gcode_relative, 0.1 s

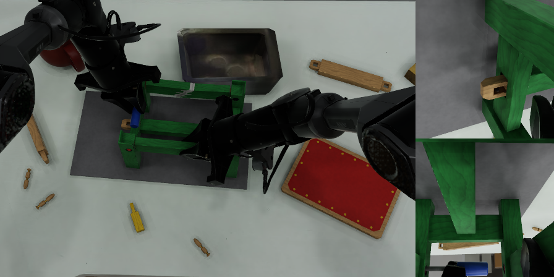R 337 60 90, 6 70 -71, -100 8 0, 14. L 415 155 94, -20 -33 -92, -7 -94 35, 13. Camera -23 23 955, 40 1 -92, 2 -100 0

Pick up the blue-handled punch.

T1 G91 G1 X0.0 Y0.0 Z0.0 A0.0 B0.0 C0.0 S0.0
T2 G91 G1 X-0.4 Y-0.3 Z0.4 A0.0 B0.0 C0.0 S0.0
